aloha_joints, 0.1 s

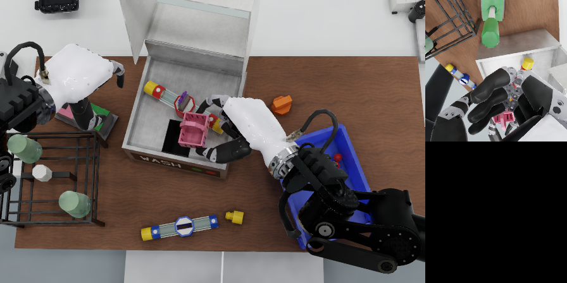R joints 47 -22 20 105 -75 -18 -41, 385 50 207, 0 95 -31, 99 3 10, 54, tips -57 104 188, -61 178 204, -63 120 151, -83 124 141, -103 129 132. L joints -73 56 -8 -101 79 -19 16, 424 193 242, -14 -37 -92, 92 -39 2, 52, tips 35 104 188, 38 190 198, 43 127 147, 64 131 139, 85 135 132. Camera 159 4 976, 26 3 -96, 2 -100 -3
[-1.270, 0.971, -0.139, -1.771, 1.387, -0.326, 0.283, 0.57, 0.035, 0.104, 0.188, 0.038, 0.190, 0.198, 0.043, 0.127, 0.147, 0.064, 0.131, 0.139, 0.085, 0.135, 0.132, 0.825, -0.384, 0.354, 1.828, -1.314, -0.307, -0.714, 0.59, -0.057, 0.104, 0.188, -0.061, 0.178, 0.204, -0.063, 0.120, 0.151, -0.083, 0.124, 0.141, -0.103, 0.129, 0.132]

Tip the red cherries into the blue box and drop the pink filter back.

[-1.272, 0.974, -0.141, -1.773, 1.387, -0.324, 0.285, 0.64, 0.035, 0.105, 0.188, 0.038, 0.189, 0.198, 0.043, 0.127, 0.147, 0.064, 0.131, 0.139, 0.085, 0.135, 0.132, 0.857, -0.336, 0.320, 1.785, -1.304, -0.352, -0.710, 0.10, -0.057, 0.104, 0.188, -0.061, 0.179, 0.204, -0.063, 0.120, 0.151, -0.083, 0.124, 0.141, -0.103, 0.129, 0.132]
